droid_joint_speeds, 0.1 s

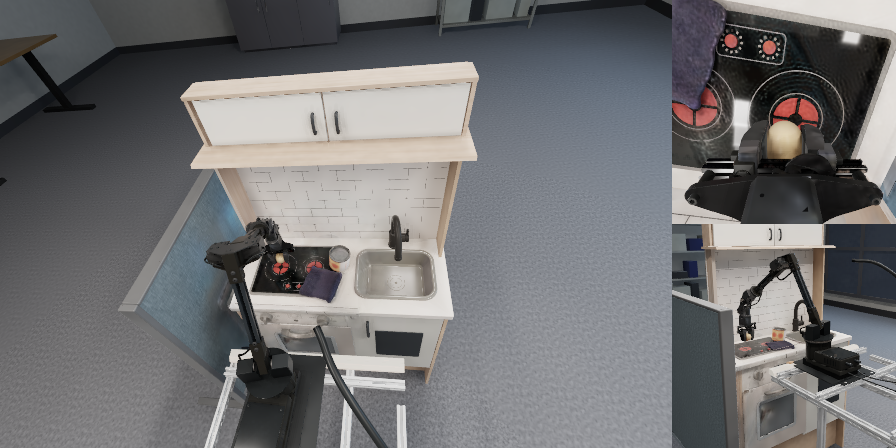R joints 14 27 8 3 52 2, 353 82 53, 3 -1 -100, -18 98 -1, 30. Camera -194 -258 829, 66 18 -73, 13 -98 -12

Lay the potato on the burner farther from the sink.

[-0.05, 0.22, 0.06, 0.02, -0.28, -0.03, 0.80]
